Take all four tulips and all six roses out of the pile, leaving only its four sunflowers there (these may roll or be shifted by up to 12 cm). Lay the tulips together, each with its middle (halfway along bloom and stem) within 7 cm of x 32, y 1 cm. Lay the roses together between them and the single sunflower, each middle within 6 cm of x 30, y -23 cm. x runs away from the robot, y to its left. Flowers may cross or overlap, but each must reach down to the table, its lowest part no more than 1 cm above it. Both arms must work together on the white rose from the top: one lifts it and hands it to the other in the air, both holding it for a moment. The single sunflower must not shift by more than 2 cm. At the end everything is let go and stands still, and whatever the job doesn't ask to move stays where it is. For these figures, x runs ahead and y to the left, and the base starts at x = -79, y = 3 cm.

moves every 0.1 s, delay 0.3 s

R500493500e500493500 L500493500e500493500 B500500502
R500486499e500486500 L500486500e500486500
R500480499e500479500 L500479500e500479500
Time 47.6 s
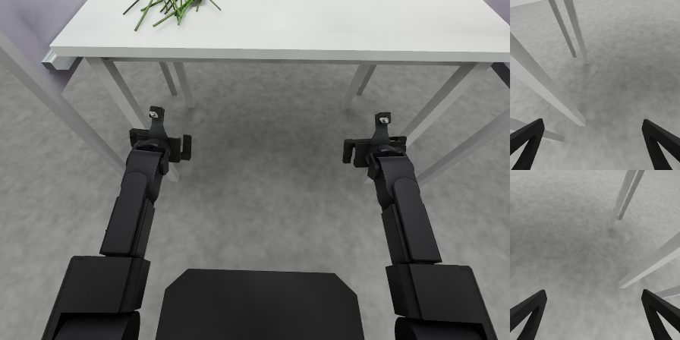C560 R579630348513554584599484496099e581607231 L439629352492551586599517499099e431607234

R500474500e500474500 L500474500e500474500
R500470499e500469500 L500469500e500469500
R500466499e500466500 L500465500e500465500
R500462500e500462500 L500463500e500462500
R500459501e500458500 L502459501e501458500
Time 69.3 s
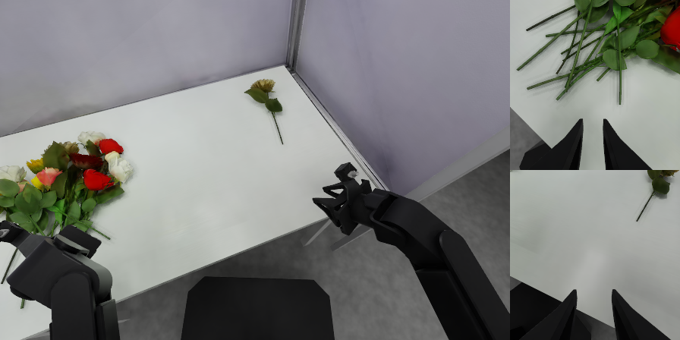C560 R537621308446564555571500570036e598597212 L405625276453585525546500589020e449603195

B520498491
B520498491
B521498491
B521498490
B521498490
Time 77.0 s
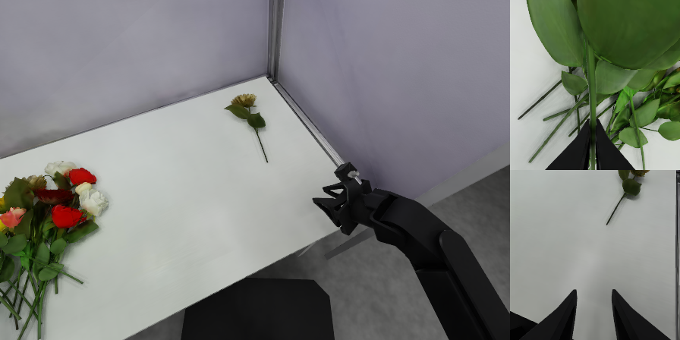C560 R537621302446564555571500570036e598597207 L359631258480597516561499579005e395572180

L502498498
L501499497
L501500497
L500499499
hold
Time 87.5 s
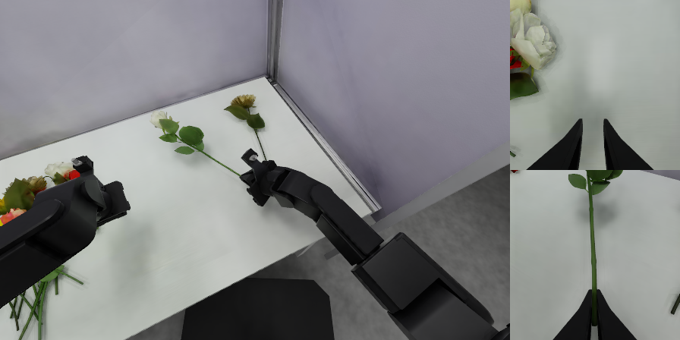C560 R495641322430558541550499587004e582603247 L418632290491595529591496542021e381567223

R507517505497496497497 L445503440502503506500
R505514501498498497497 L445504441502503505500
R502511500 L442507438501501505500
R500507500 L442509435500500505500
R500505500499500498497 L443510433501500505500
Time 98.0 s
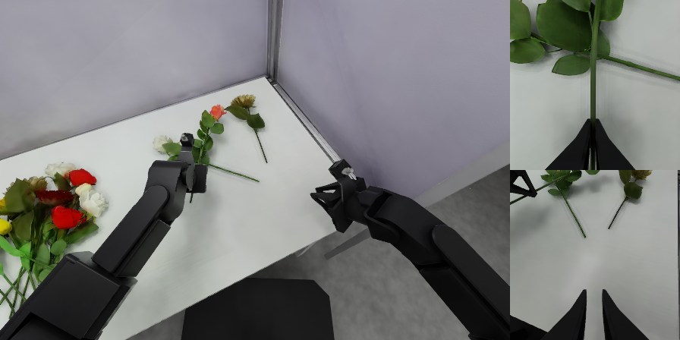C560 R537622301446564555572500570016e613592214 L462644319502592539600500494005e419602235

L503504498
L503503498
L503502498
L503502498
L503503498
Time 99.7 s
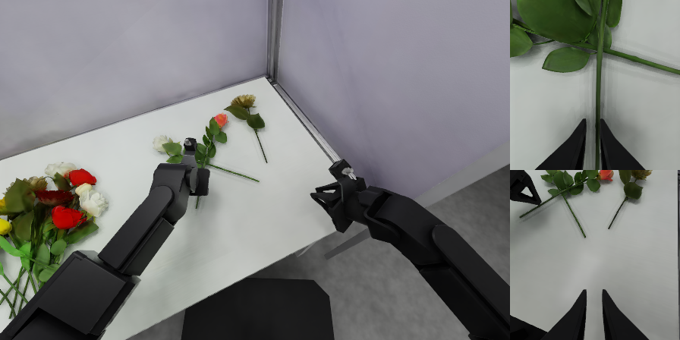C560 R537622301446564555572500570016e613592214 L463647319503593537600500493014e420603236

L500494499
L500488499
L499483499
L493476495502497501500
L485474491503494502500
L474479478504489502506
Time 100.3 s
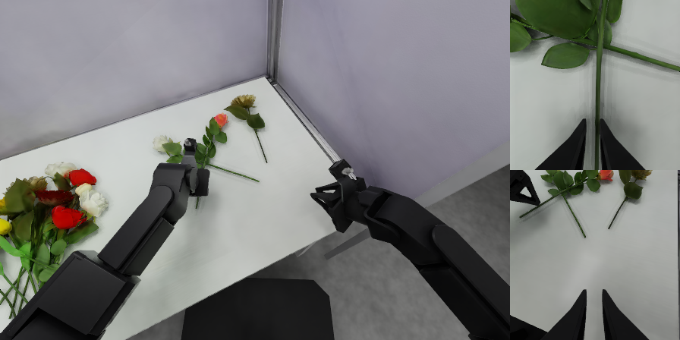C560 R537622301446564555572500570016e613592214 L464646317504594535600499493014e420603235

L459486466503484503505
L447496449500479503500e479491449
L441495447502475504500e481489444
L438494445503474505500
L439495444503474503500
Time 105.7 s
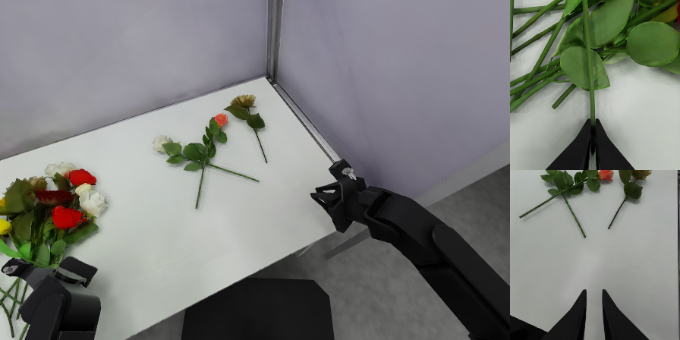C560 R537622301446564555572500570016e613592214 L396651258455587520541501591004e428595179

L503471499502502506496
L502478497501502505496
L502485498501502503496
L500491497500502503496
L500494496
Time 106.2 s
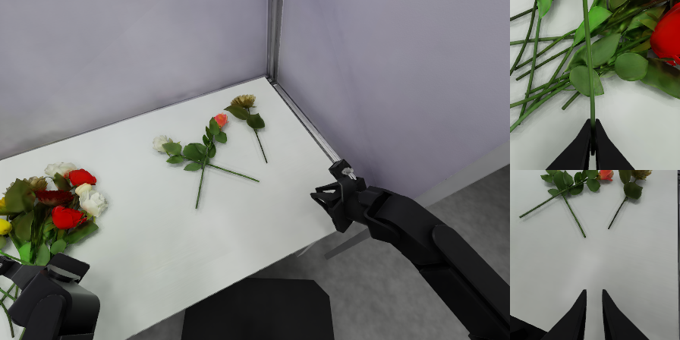C560 R537622301446564555572500570016e613592214 L396640260447581524540500591004e428595178

L500496496
L500496497
L499496496
L499496496
L500497497
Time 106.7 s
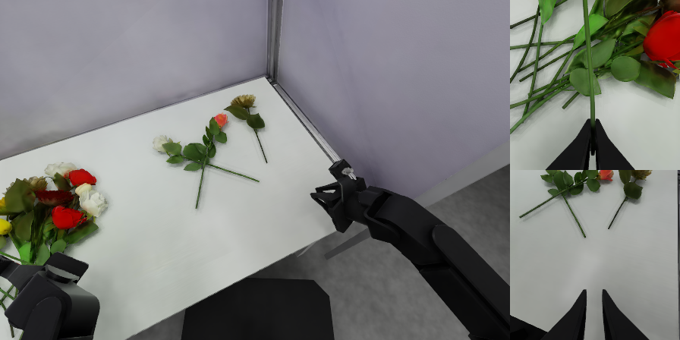C560 R537622301446564555572500570016e613592214 L396639260446581525541499591004e428595177

L499498500
L499498501
L498498500
L498498500
L498498500
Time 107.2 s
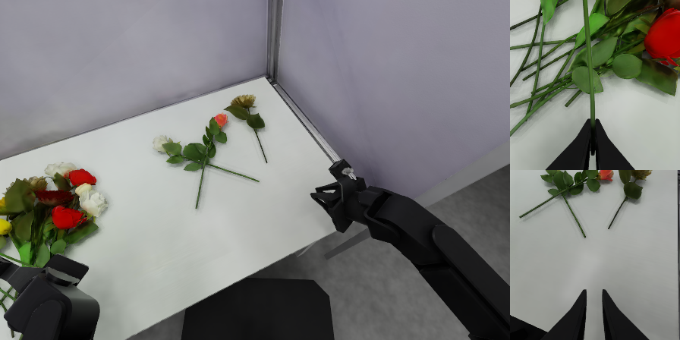C560 R537622301446564555572500570016e613592214 L396639259446580525542500591004e428594177

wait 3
L502499505500502499496
L505498510499504499496
L510497523499509499496
L515497535499513498496
L520496551499519497496
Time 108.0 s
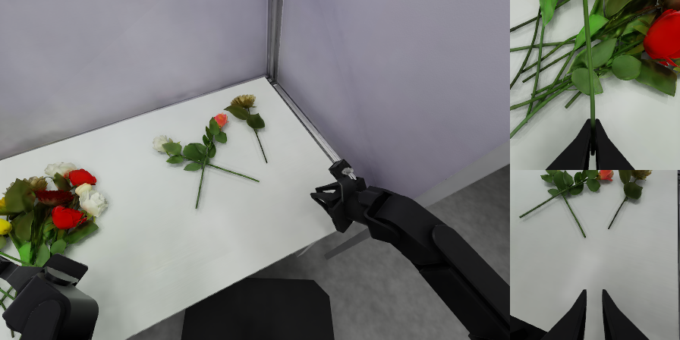C560 R537622301446564555572500570016e613592214 L397638260446581525544502590004e425594179

L524495561499523496496
L526494565499524497496
L526496566498525497496
L524500562497522496496
L521503556496519496496
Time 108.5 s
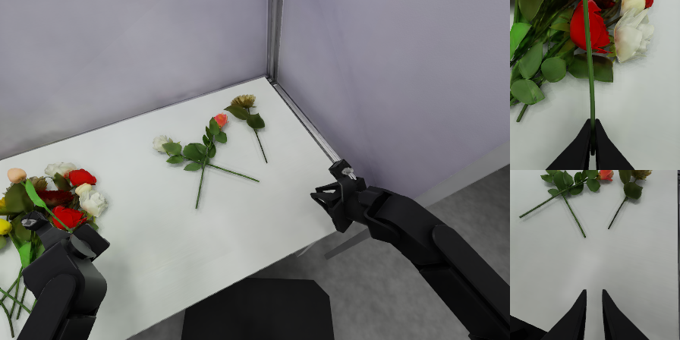C560 R537622301446564555572500570016e613592214 L409637281463585538573501569004e415595192

L517510544496515496496
L513515536495511496496e500504534
L506521522495505498496e505505524
L505523516496501497496
L507525509496501496496
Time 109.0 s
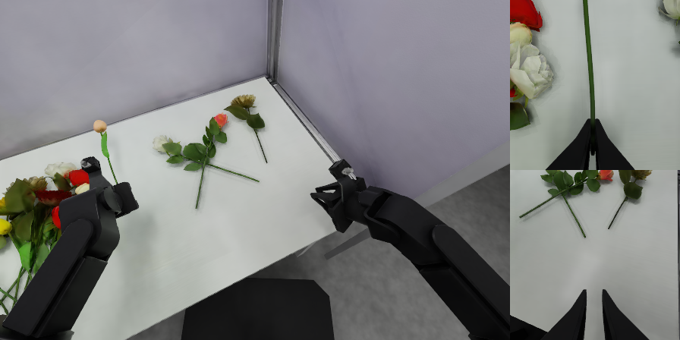C560 R537622301446564555572500570016e613592214 L421639305482589541592500539004e407596212

L506522508497500497496
L508517506498499497496
L509513506499499496496
L509508506500499496496
L507504507
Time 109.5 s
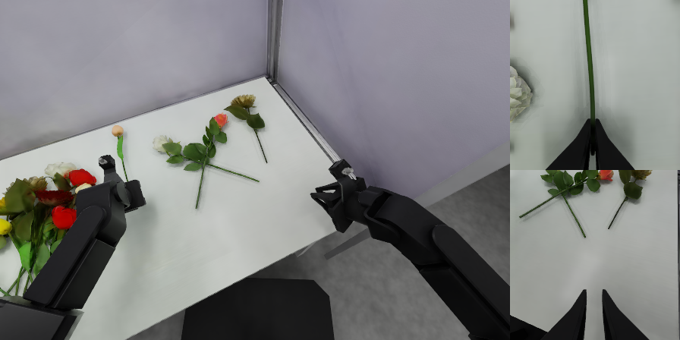C560 R537622301446564555572500570016e613592214 L420649308483592536593503537004e408597217

L508502508
L508501508
L508500507
L508500507
L508500507
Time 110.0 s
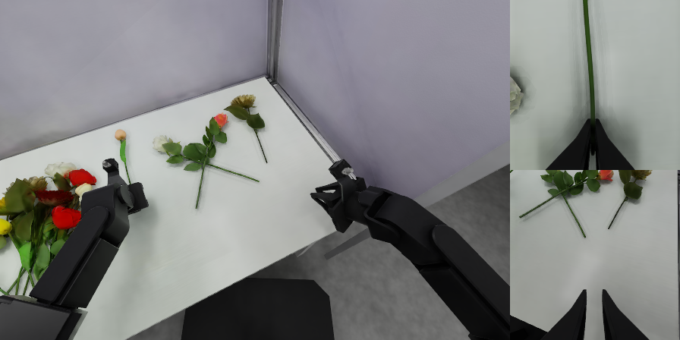C560 R537622301446564555572500570016e613592214 L420651307484592535593502537004e409598218

L508500507
L506499505
L503500502
hold
hold
hold
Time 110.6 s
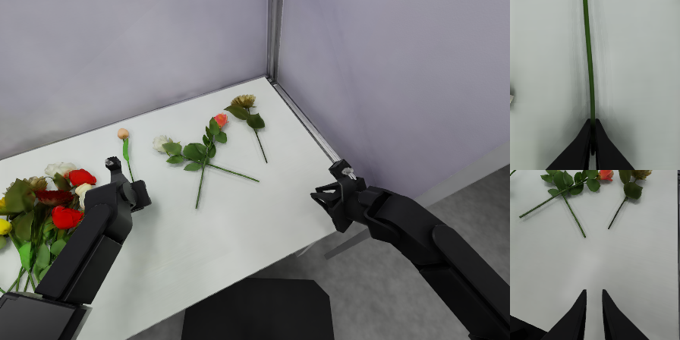C560 R537622301446564555572500570016e613592214 L422651309485592536593500538004e410599219

hold
hold
L500499500500500500514
L500499500500500500509
L500499500500500500507
hold
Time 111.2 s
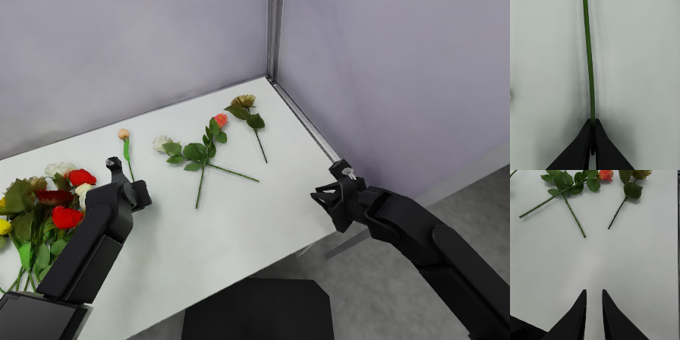C560 R537622301446564555572500570016e613592214 L422651309486592536593500538006e410599219

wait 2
L500496500
L500494500
L500488500
L499484500
L495477496502502502500
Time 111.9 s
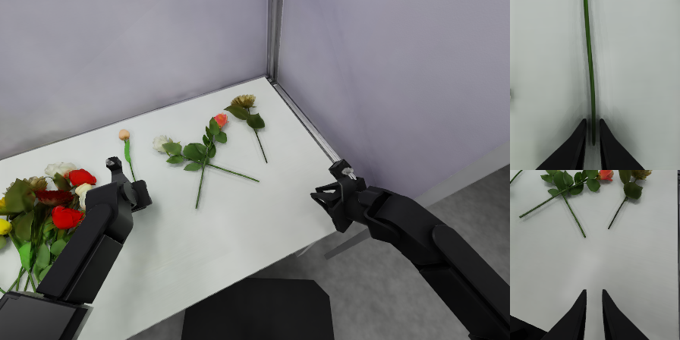C560 R537622301446564555572500570016e613592214 L422651309486592535592500538013e410598219

L491474489502503502500
L481475474502504503506
L474482459501505503506
L470488444501507503500
L466488440502508504500
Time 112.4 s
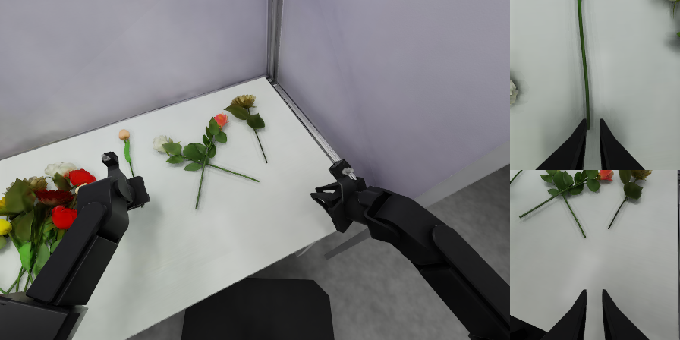C560 R537622301446564555572500570016e613592214 L423643306489592537593497536015e406595213

L463489432501508504500
L463489432501509504500
L462489431500509504500
L462490432500509504500
L462490433500509504500e495434454
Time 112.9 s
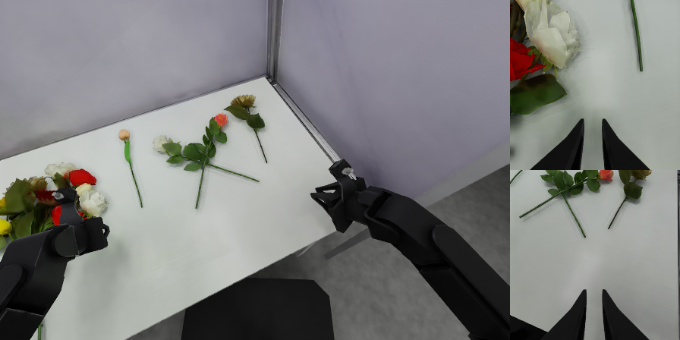C560 R537622301446564555572500570016e613592214 L408640278493590544597496523018e396576186

L462493431499509503500e499436461
L459496431498507504500
L459499428497506504500
L466502439497506503500
L469506446496505503500
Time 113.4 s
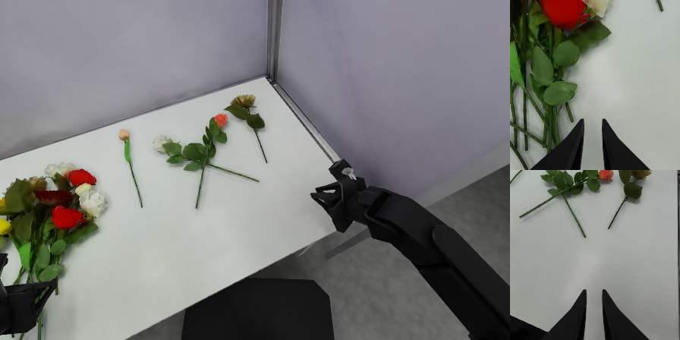C560 R537622301446564555572500570016e613592214 L392635249500586551600497505018e392548164

L477509463498504503500e505492493
L481512471497503503500e506501495
L488512485
L494514494
L499510500
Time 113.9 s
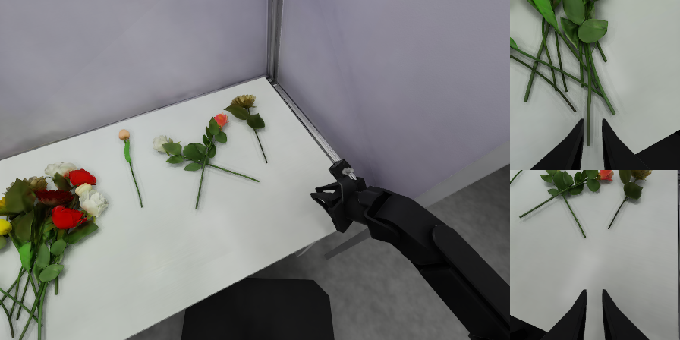C560 R537622301446564555572500570016e613592214 L381637228503586551600499495018e393536159

L501508499
L500504497
L500502498e503503498
Le503502498
hold
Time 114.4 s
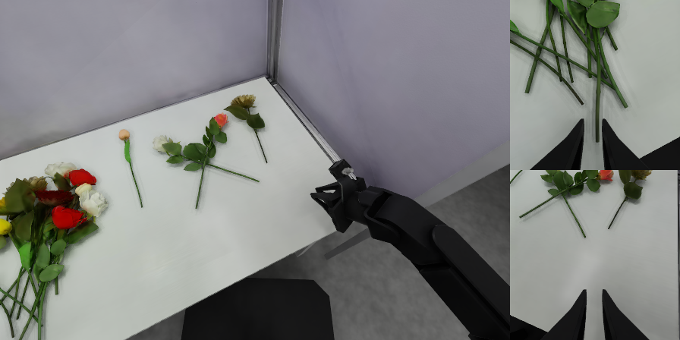C560 R537622301446564555572500570016e613592214 L379641227502586551600499497018e394539159

L497499499
L497499499
L498499499
L498499500
hold
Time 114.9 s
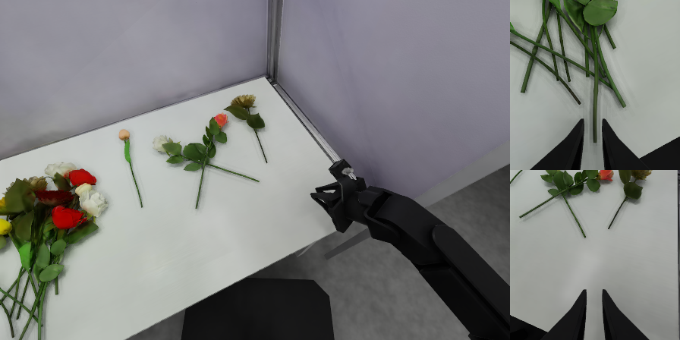C560 R537622301446564555572500570016e613592214 L379642227503586551600499496018e394539158

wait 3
L500499500
L501500500
L502502501
L503503501
L504506501
L506509500
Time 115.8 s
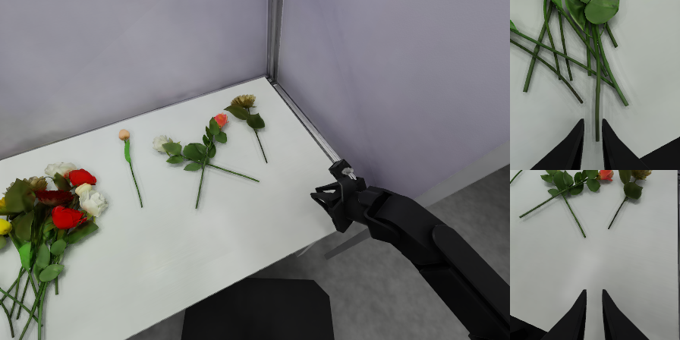C560 R537622301446564555572500570016e613592214 L379642227502586550600500495018e394540158

L507512499500499499500
L506513499e507513499
L506513498
L504512498
L504510496
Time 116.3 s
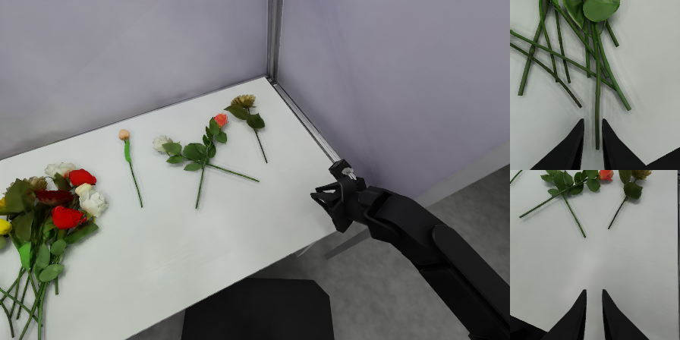C560 R537622301446564555572500570016e613592214 L379646228502586550600501495018e395543159

L504509497
L504506498
L504505499
L504503498
L505502498
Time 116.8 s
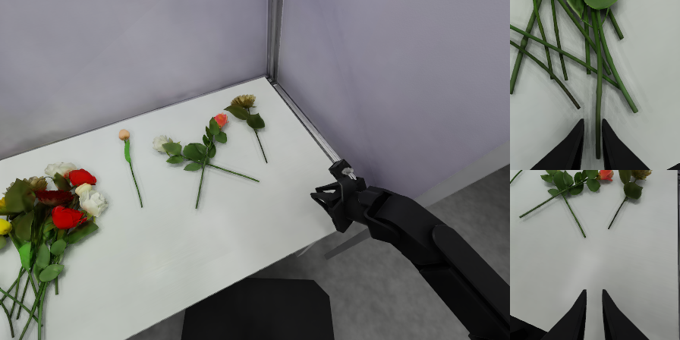C560 R537622301446564555572500570016e613592214 L379649227501587550600501496018e396546160

L505502499500499499482
L505502499499499499482
L506501499500499499494
L505500500
L504500499
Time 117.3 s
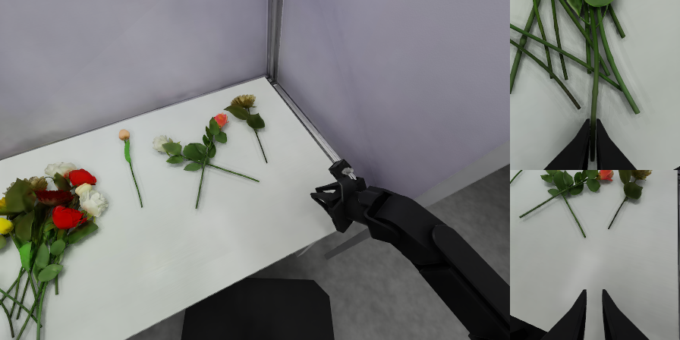C560 R537622301446564555572500570016e613592214 L379650227501587550600501496005e396547160

hold
L501496500
L501492500502500500496
L500483499504500500496
L500474499506500500496
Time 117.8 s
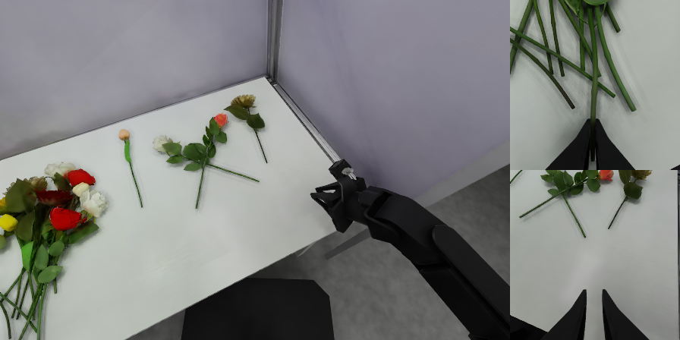C560 R537622301446564555572500570016e613592214 L380651227501587550600501497005e396546159

L498470496506500500496
L498471497506500500496
L498477498504500501496
L499483498
L500489498
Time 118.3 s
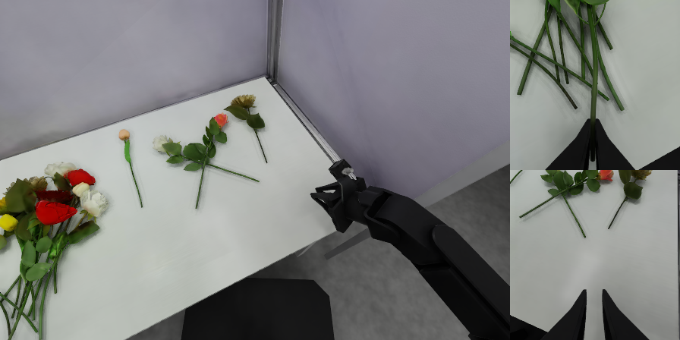C560 R537622301446564555572500570016e613592214 L380641227502581558600500497005e398542156

L499493498e505497496
L498495498e504498496
L497495498
L497495499
L497496500
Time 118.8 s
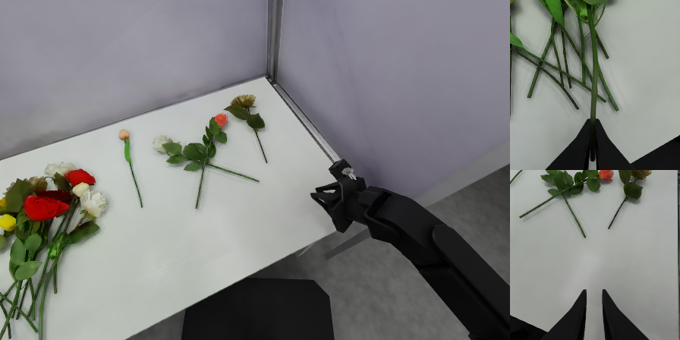C560 R537622301446564555572500570016e613592214 L381638227502581559600500497005e399540154

L498497500
L499497499
L500498499
hold
hold
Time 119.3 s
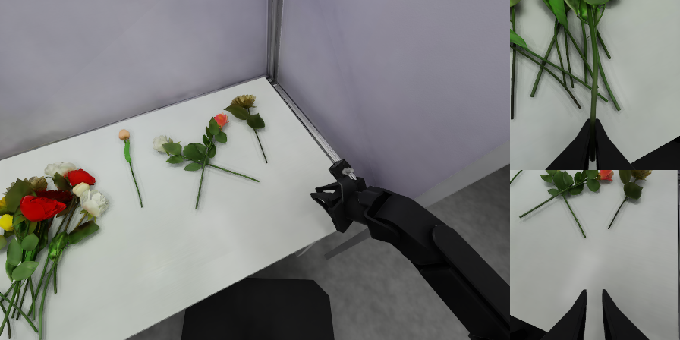C560 R537622301446564555572500570016e613592214 L380637227501580560600500497005e399540154

hold
L504499505500501500496
L507498510500502500496
L517497525501506500496
L524496537501508500496
L537495555501512499496
L543492570502515499496
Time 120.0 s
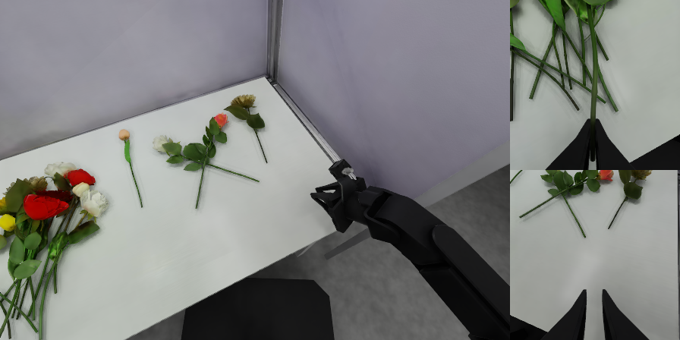C560 R537622301446564555572500570016e613592214 L382637228502582558600501495005e399541155

L547489577504517500496e482534531
L548489575503517500496e483538536
L548489574502515499496
L546488574503516500496
L546487573503516499496
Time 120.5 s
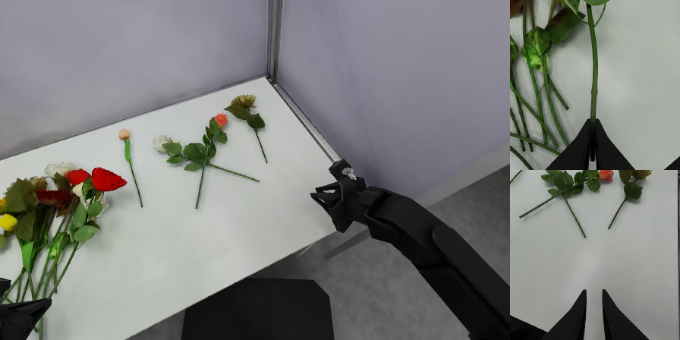C560 R537622301446564555572500570016e613592214 L402637253514584552597500475005e394553166

L545489570501516500496
L545488570502515500496
L544488570502515499496
L539494562500513500496
L531501556498510502496
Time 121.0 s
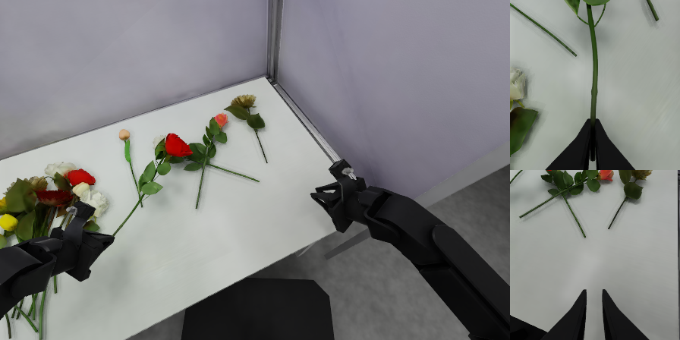C560 R537622301446564555572500570016e613592214 L426634285526585546587500451005e389571192

L524510543497507502496
L523515535496505501496
L513521521495503502496
L507521516497501502496
L501518508497500502496
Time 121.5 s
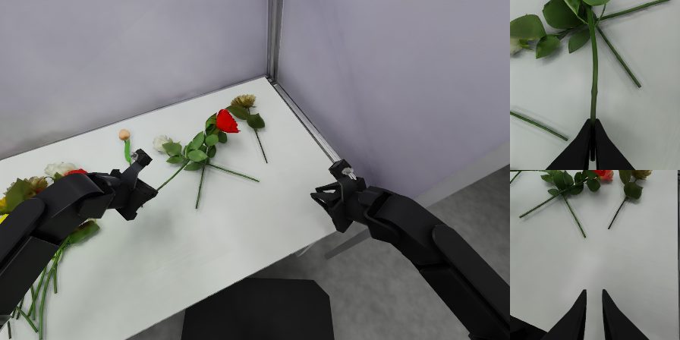C560 R537622301446564555572500570016e613592214 L443634307532587538576500435005e392584218

L502514506
L501506507
L502503507
L502500507
L502499506
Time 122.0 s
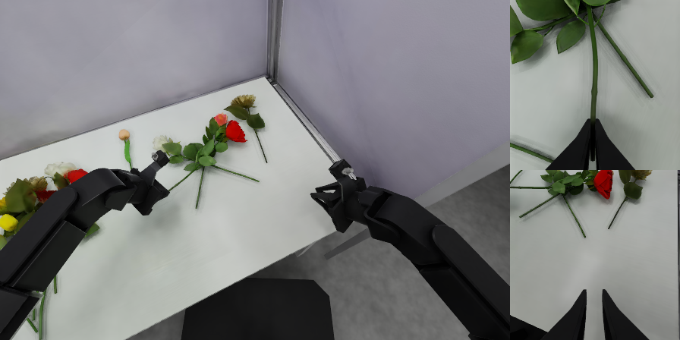C560 R537622301446564555572500570016e613592214 L445642310530589533575499434005e395587225

L502498506
L502498506
L501499505
L501499502
L500500501
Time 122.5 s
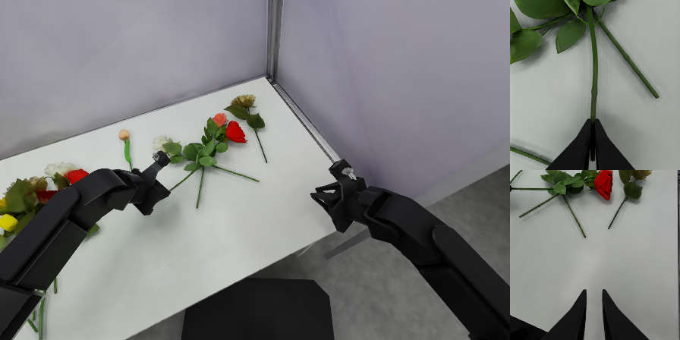C560 R537622301446564555572500570016e613592214 L445643311530589534575499434005e395588225

hold
hold
hold
hold
L500499500500500500514
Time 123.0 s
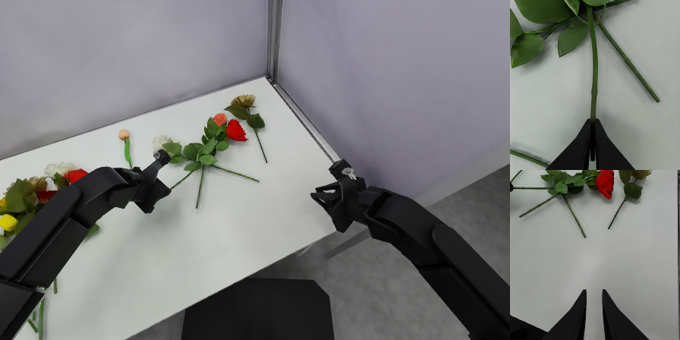C560 R537622301446564555572500570016e613592214 L445643311530589534575499434005e396588226

L500499500500500500509
L500499500500500500506
hold
hold
hold
L500497500
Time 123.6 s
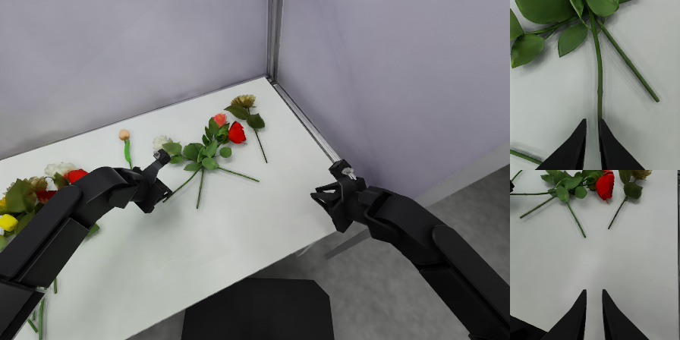C560 R537622301446564555572500570016e613592214 L445643311530589534575499434013e396588226

L500495499
L501489500
L501484499
L497479498501499499500
L489476497501498500500
L475480492500496501508
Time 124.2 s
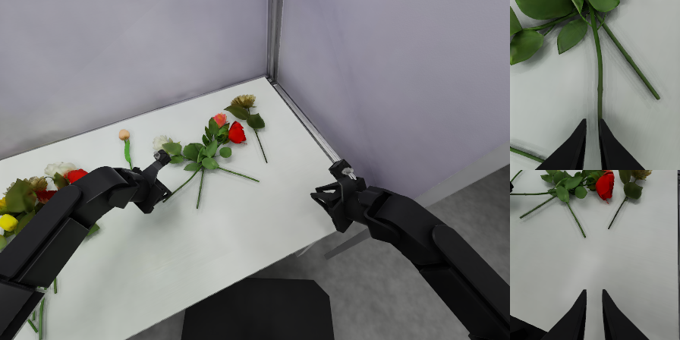C560 R537622301446564555572500570016e613592214 L445642311530590532575499434013e395587226

L462485486499495502508
L447494478497492503505
L439498477497491502500
L432501475497490502500
L426503475496488504500
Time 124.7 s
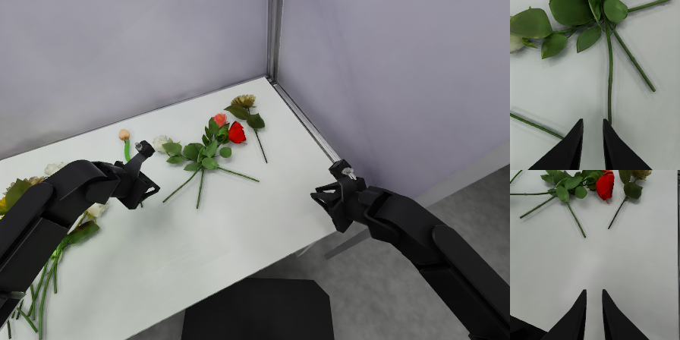C560 R537622301446564555572500570016e613592214 L435634309528589535580499440020e390582221

L426506474494488504500
L430506475495489503500
L439507479496490503500
L447510480496491503500
L464512486497494501500
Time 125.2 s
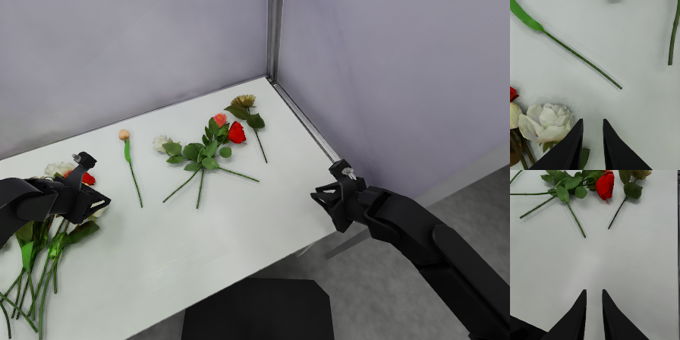C560 R537622301446564555572500570016e613592214 L405635301520591537589499455020e382571211

L472514488497495501500
L483513492498497501500
L490511495
L496508496
L497504499
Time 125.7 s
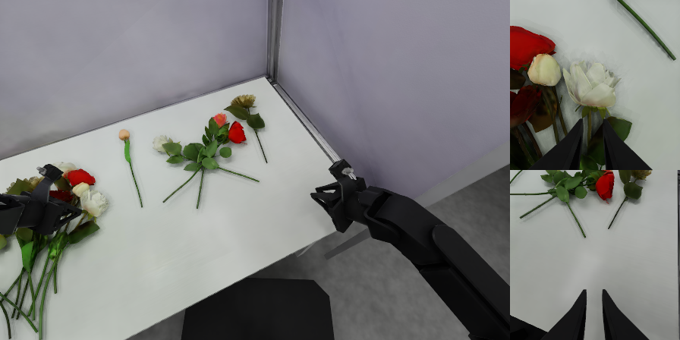C560 R537622301446564555572500570016e613592214 L389641296515592536593499464020e379567208

hold
hold
hold
hold
L500500500
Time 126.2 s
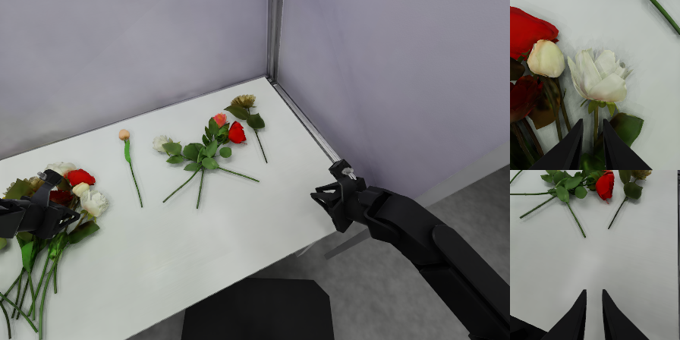C560 R537622301446564555572500570016e613592214 L388644295514593535593499464020e380567209

L500501499
L501502499
L502503498500499500500
L502504497
L503506496500498500500
L502508495
L504510494
L501511494
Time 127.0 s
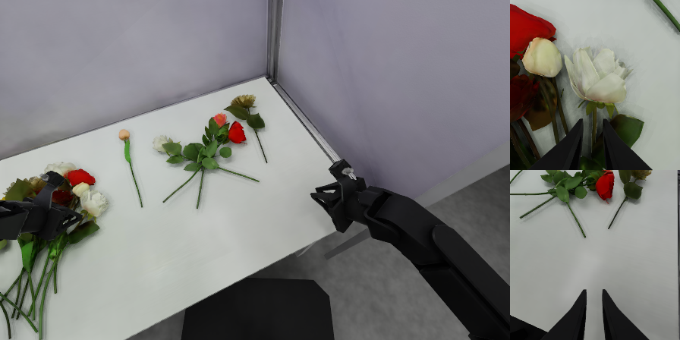C560 R537622301446564555572500570016e613592214 L388645295513593536594500466020e380568208

L499511495499498500500
L499510497
L500508499
L499505500
L499503500
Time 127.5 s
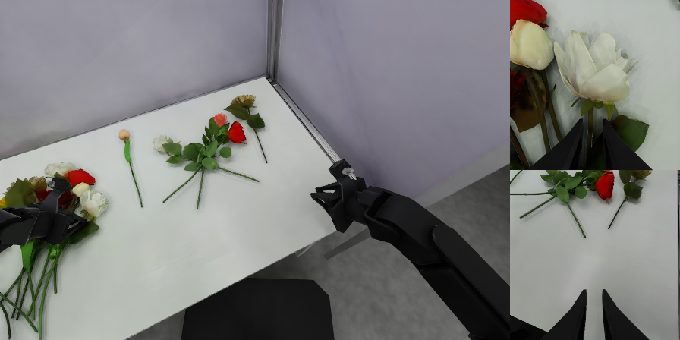C560 R537622301446564555572500570016e613592214 L389651294512593536594500467020e382570208

L499502501
hold
hold
hold
hold
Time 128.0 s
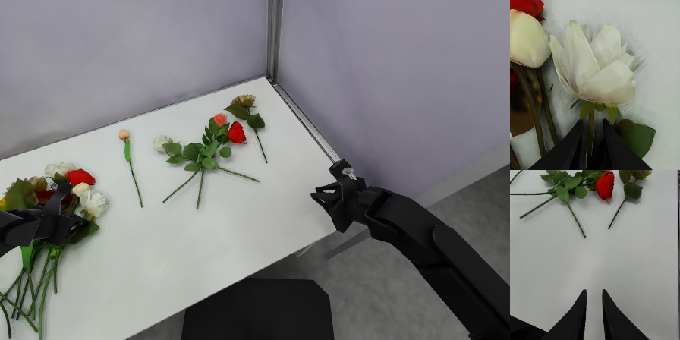C560 R537622301446564555572500570016e613592214 L388652294512593536595500467020e382571208

hold
L500501499499500500480
L500501499499500500480
L498501499500499500492
L499499498
L498499497
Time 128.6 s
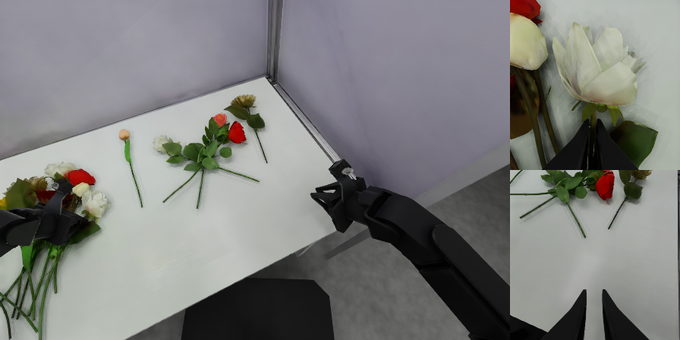C560 R537622301446564555572500570016e613592214 L389652294513593536594500467005e382571209

L499499498
L499495498
L499491498
L500480499
L499470499502500499496
L500465499503502500496
